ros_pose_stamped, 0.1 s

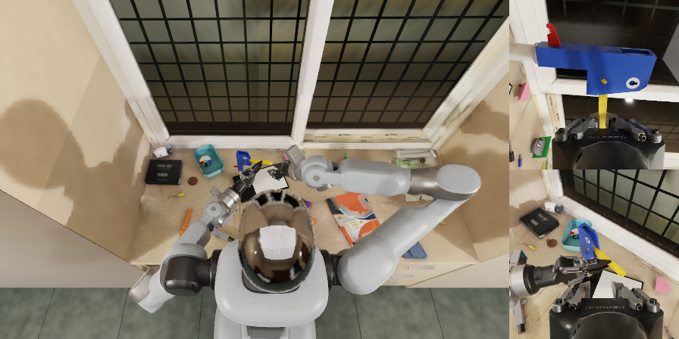R 420 -21 338, 49 41 -77, 64 -77 0, 33. L 504 22 246, 79 -61 4, 2 8 100, 12. Camera -151 26 1309, 50 2 -86, 0 -100 -2
right_pose: {position: {x: 0.4201, y: -0.0211, z: 0.3381}, orientation: {x: -0.884, y: -0.320, z: -0.320, w: 0.119}}
right_gripper: {position: 0.0334}
left_pose: {position: {x: 0.5037, y: 0.0221, z: 0.2462}, orientation: {x: 0.612, y: 0.329, z: 0.294, w: 0.657}}
left_gripper: {position: 0.0117}

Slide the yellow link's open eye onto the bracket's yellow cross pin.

right_pose: {position: {x: 0.4203, y: -0.0213, z: 0.3382}, orientation: {x: -0.884, y: -0.320, z: -0.320, w: 0.118}}
right_gripper: {position: 0.0336}
left_pose: {position: {x: 0.5044, y: 0.0216, z: 0.2378}, orientation: {x: 0.644, y: 0.309, z: 0.314, w: 0.625}}
left_gripper: {position: 0.0000}
